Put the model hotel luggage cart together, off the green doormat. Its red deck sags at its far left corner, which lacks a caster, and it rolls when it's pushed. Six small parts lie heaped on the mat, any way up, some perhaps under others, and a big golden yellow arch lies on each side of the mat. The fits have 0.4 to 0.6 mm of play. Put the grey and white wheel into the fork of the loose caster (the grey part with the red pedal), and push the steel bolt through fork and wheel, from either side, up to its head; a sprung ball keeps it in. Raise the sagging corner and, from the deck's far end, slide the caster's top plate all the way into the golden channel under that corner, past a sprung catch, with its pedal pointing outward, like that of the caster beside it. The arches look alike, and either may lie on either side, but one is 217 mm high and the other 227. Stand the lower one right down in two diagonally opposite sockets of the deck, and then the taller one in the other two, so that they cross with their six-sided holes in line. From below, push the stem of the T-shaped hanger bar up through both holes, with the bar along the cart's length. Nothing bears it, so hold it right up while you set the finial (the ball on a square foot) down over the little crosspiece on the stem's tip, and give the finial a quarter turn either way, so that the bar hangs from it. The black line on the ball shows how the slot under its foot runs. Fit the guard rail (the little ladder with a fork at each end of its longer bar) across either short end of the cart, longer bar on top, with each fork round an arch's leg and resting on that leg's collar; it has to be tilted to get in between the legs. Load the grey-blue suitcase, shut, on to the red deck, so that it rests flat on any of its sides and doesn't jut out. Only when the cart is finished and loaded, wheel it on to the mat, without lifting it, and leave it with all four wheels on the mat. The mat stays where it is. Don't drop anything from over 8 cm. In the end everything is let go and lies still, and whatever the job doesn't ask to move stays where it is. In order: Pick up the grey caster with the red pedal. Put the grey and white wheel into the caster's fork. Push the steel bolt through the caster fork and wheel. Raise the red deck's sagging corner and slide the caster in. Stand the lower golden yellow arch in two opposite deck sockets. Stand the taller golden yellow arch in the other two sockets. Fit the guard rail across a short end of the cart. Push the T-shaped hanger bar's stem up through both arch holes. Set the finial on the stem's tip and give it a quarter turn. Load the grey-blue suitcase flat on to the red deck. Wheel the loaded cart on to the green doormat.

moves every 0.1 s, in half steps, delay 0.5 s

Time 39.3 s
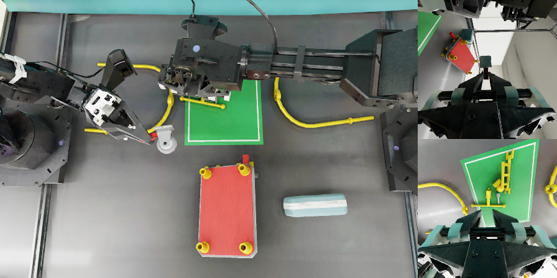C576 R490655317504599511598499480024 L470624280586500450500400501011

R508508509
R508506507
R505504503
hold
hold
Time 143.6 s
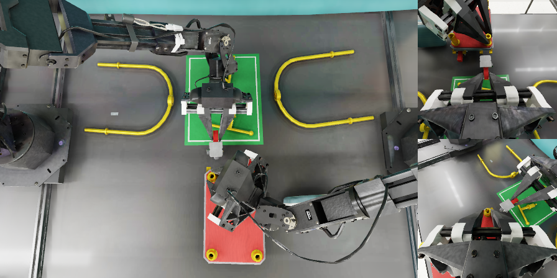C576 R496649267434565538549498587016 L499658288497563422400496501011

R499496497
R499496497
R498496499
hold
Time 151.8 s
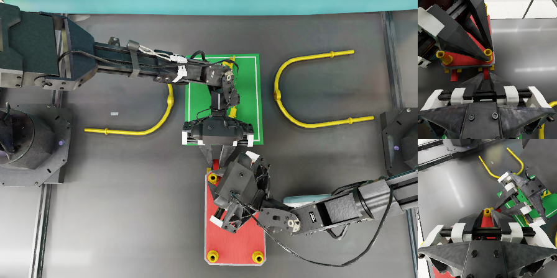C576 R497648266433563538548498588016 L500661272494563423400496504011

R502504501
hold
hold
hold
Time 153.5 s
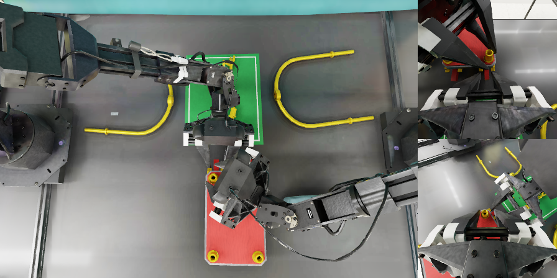C576 R497649269434564540549497587035 L500662272496562422400495502027

R499496497
R498496499
hold
hold
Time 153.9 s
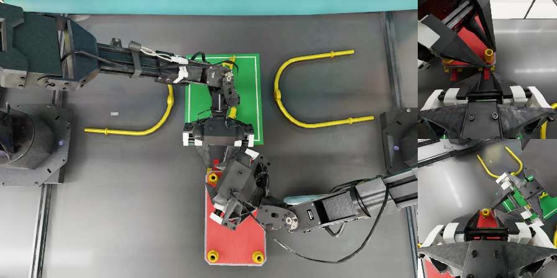C576 R497649267433564539548497588035 L500662272495563422400495502027

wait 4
R520480489 L501478526
R539462476 L504458550
R555458460498498496500 L495458562510502494500
R561468449495496493500 L488462567519504490500
R549482461495496493500 L487472548519506490500
R550490460494496490500 L478486536521508491500
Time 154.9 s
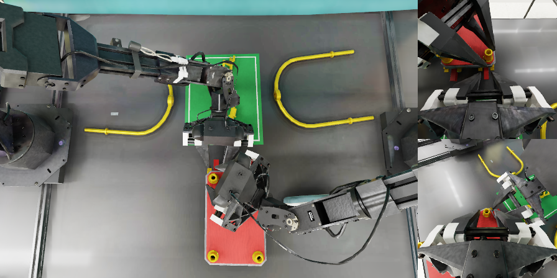C576 R498649267433564539548497588035 L499662272494563422400495504027

R555492455494494485500 L472494530524510490500
R553494452494494485500 L473494528524510490500
R555496448493494484500 L470496529527510490500
R557496447493494484500 L469498531527510490500
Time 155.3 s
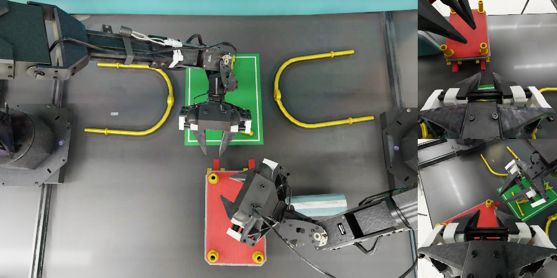C576 R506642260434566536546498589035 L497657280493567426400496506027

R555496451494494485500 L472498530524510490500
R555496448493492484500 L471498527526510491500
R558496446493492484500 L468498528527512490500
R554496450493494484500 L470498524524512490500
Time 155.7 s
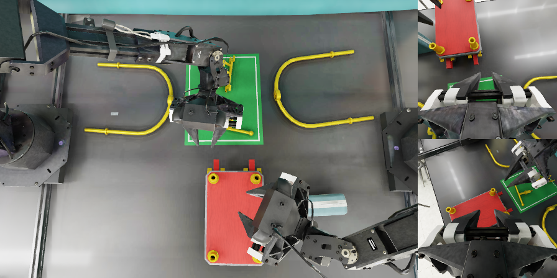C576 R514640252437571531543498590035 L492657285492577436401500513027

R532500468496496491500 L467500530529514489505
R512500484 L460502535534516489505
R498500495 L455502539537516487500
R496500495 L453502538537518487500
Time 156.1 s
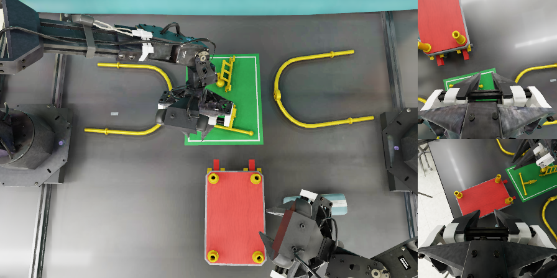C576 R524638243443578525539498592035 L487657290492586449402502520027

R496500495 L459502536535516487500
R498502496 L463504532529514489500
R498500496 L469504526525512493500
R498500496 L483504518516508495500
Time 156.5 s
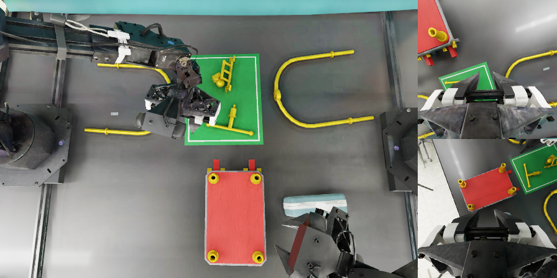C576 R530638238446581523536498593035 L479657296494595468405504531032

R498502496 L487504515514506496500
L488504514512504495500
R498504499 L487502515512504495500
L486504513511504497500
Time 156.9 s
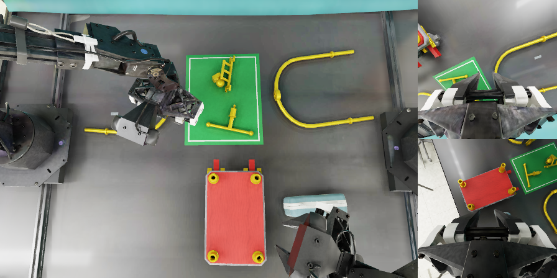C576 R530637238446581522536498593035 L472657301499599486409504540032

L486504513511504497500
L489504512511504497500
L490504510511502497500
L495504509507500499500
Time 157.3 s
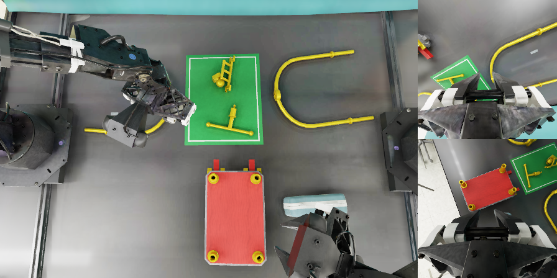C576 R530637238446581522536499593035 L470657304501600493411504545032

L498504503
L501504503
L501504503
L501504503
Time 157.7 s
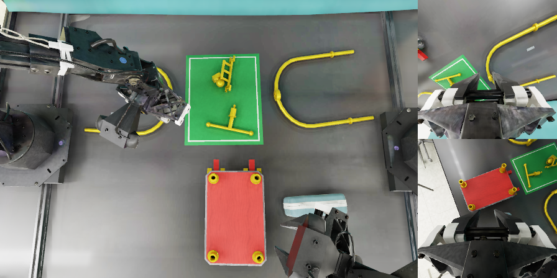C576 R530638238446581522536498593035 L468657305502600498412503547032

L501504503
L499504502
hold
hold
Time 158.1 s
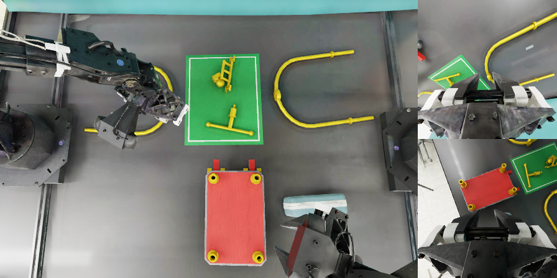C576 R530638238446581522536498593035 L467657306503600500412502548032

hold
hold
hold
L502518501
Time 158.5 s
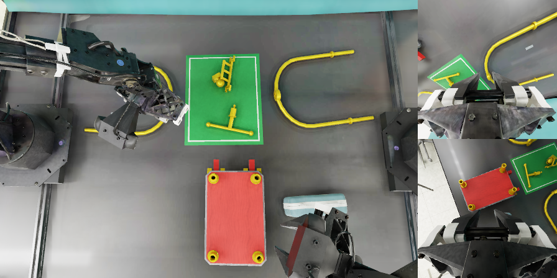C576 R530638238446581522536498593035 L467657306503600500412502547032

L500530500
L500534500
L500524500
L500520500
L498518499
L498520499
L498520499
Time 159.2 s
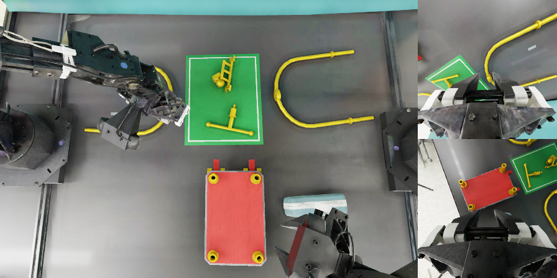C576 R530638238446581522536498593035 L468660306503600501412502547032

L498518499
L498518499
L498512499
L498506499
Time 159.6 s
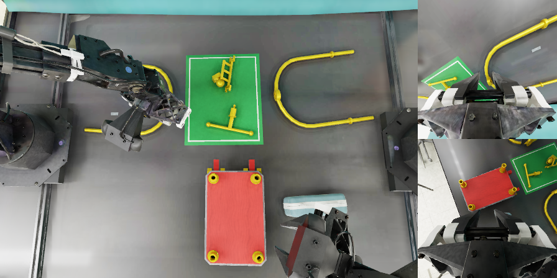C576 R530638238446581522536498593035 L468663306503600501412502547032

hold
hold
hold
L498500499500498500468
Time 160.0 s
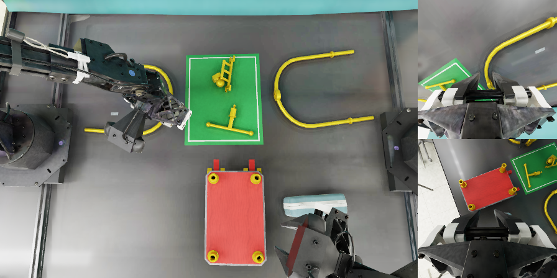C576 R530638238446581522536498593035 L468666306503600501412502547032

L498500499500498500468
L498500499500500500482
L500500500500500500494
L500500500500500500494
L500500500500500500494
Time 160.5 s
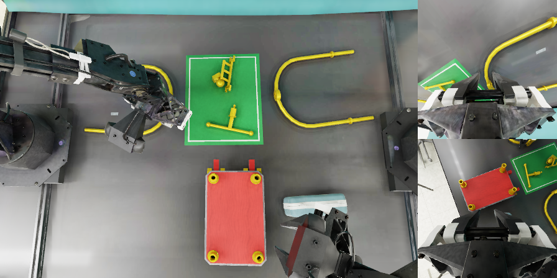C576 R530638238446581522536498593035 L468667306503600500412502547025

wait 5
L500466500
L501434498501500498494
L511412485506504485494
L525406475510508471494
L531418462512512463494
L527434456511512460494
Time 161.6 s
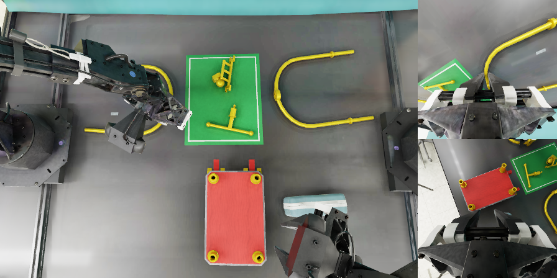C576 R530638238446581522536498593035 L467667306502600500412501547007

L528438454510512458494
L529440452509512457494
L529438452505512455494
L528440451504514456494
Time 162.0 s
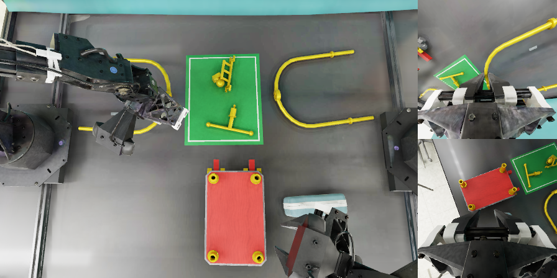C576 R530638238446581522536498593035 L469652302514599504414510550007

L530438451500512456494
L531436449498512455494
L532434447495512456494
L532432444495514456494
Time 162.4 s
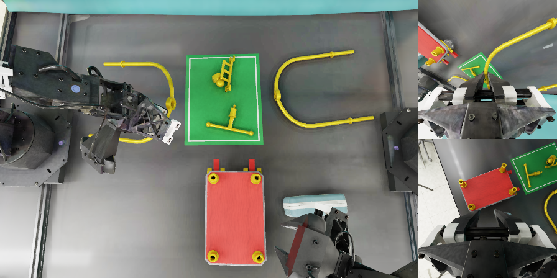C576 R530638238446581522536498593035 L473644294535593507421525556007

L533430443491514456494
L532430440491516456494
L534426441488514456494
L533426438484516459494
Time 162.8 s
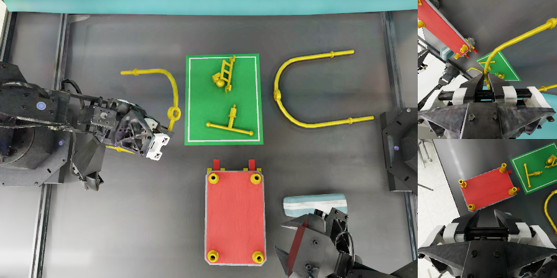C576 R530638238446581522536498593035 L478632284561580502437546562007

L534424436483518461494
L533422434482518460494
L533420434479518460494
L536418433478518462494
